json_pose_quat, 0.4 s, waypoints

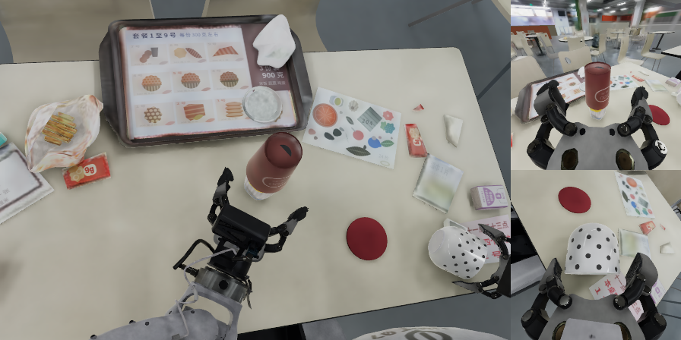R 217 -376 53, 55 67 -50, 83 -46 30, 120. L 337 52 210, 86 -50 6, -50 -87 1, 120. Camera 181 200 838, 27 -20 -94, -10 -98 18
{"right": {"position": [0.217, -0.376, 0.053], "rotation": [0.130, -0.706, -0.501, -0.482], "gripper": 0.120}, "left": {"position": [0.337, 0.052, 0.210], "rotation": [0.191, 0.664, -0.174, 0.702], "gripper": 0.120}}

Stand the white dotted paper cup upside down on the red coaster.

{"right": {"position": [0.187, -0.414, 0.087], "rotation": [0.108, -0.732, -0.499, -0.451]}}
